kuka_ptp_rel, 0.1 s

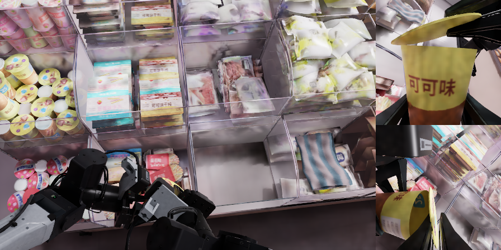R joints 67 60 41 -31 36 2, 198 -64 360, 74 26 -62, 59 -69 42, 10. L joints -35 85 35 4 55 7, 183 -14 299, -14 -90 -42, -85 -10 51, 53. Camera 77 -74 945, 43 -4 -90, -7 -100 1

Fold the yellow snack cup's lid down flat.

R: PTP_REL {A1 1.66, A2 -2.14, A3 1.22, A4 -4.29, A5 0.65, A6 1.88}
R: GRIP(12.2)
L: PTP_REL {A1 0.06, A2 0.20, A3 0.15, A4 -0.20, A5 0.04, A6 0.24}
L: GRIP(12.9)
